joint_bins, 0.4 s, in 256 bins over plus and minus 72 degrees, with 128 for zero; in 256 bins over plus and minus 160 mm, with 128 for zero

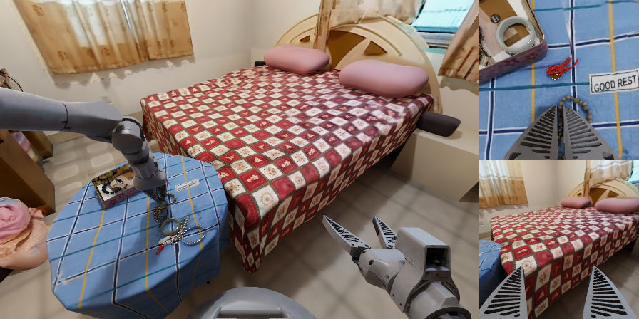R joints -129 4 7 -163 6 -16 6, 338 -250 180, 93 2 -36, 0 -100 -4, 119. L joints -56 52 138 -83 -157 31 40, 554 353 18, 17 5 -98, 34 -94 1, 7. Base. Camera 46 26 613, 79 1 -62, 1 -100 -1

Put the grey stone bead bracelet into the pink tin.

128 128 128 128 128 128 128 252 127 129 128 127 128 128 129 7 128 128 128
